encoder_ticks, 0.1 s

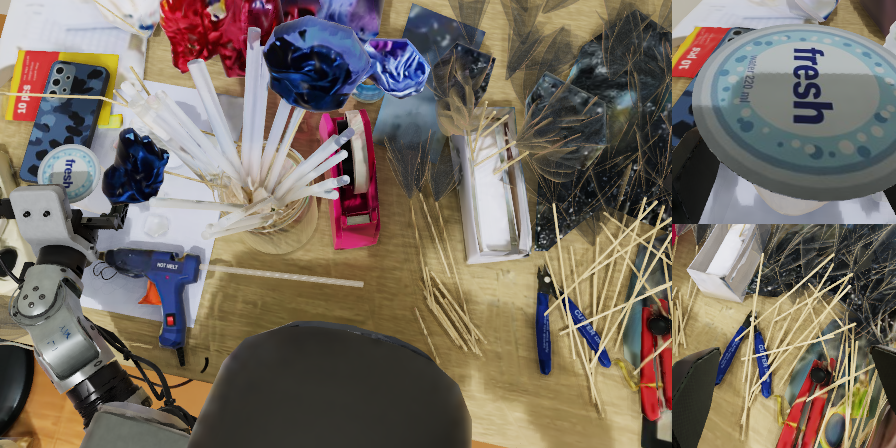R joints 22 -52 -62 -11 30 34 83, 179 -333 185, 67 45 -58, 54 -84 -3, 82. L joints -3 9 53 -17 -3 31 -39, 235 360 54, 91 21 -36, 22 -97 1, 78. Camera 108 21 708, 21 5 -98, 23 -97 0
2303,1453,1344,1927,2392,2438,2988,82,2016,2145,2648,1854,2012,2397,1605,78

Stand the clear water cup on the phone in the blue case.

2303,1453,1344,1927,2392,2438,2988,82,2012,2147,2646,1856,2011,2393,1604,72
